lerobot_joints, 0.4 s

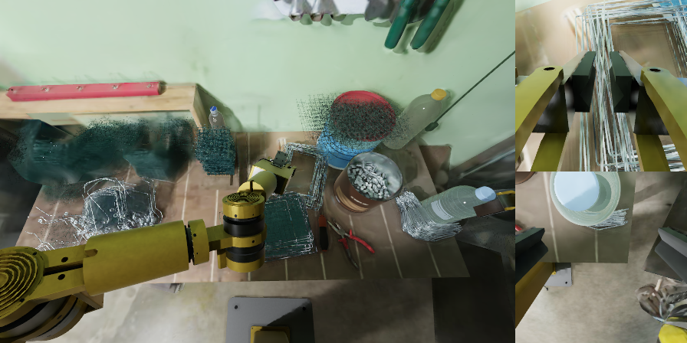R joints -47 41 86 -100 58 136 27, 425 -458 214, 0 1 -100, 4 -100 -1, 91. L joints 23 98 11 -45 -39 49 -71, 613 -27 69, 58 -26 -77, -40 -91 0, 12. Camera 309 41 663, 42 2 -91, 1 -100 -2
{"right_j1.pos": -46.9, "right_j2.pos": 40.9, "right_j3.pos": 85.7, "right_j4.pos": -100.4, "right_j5.pos": 58.3, "right_j6.pos": 136.1, "right_j7.pos": 27.3, "right_grip.pos": 100, "left_j1.pos": 23.3, "left_j2.pos": 98.4, "left_j3.pos": 11.4, "left_j4.pos": -44.7, "left_j5.pos": -38.6, "left_j6.pos": 49.1, "left_j7.pos": -70.6, "left_grip.pos": 14}

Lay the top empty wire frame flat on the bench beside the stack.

{"right_j1.pos": -46.9, "right_j2.pos": 40.9, "right_j3.pos": 85.7, "right_j4.pos": -100.4, "right_j5.pos": 58.3, "right_j6.pos": 136.1, "right_j7.pos": 27.3, "right_grip.pos": 100, "left_j1.pos": 23.1, "left_j2.pos": 98.3, "left_j3.pos": 11.2, "left_j4.pos": -45.2, "left_j5.pos": -38.7, "left_j6.pos": 49.5, "left_j7.pos": -70.6, "left_grip.pos": 14}
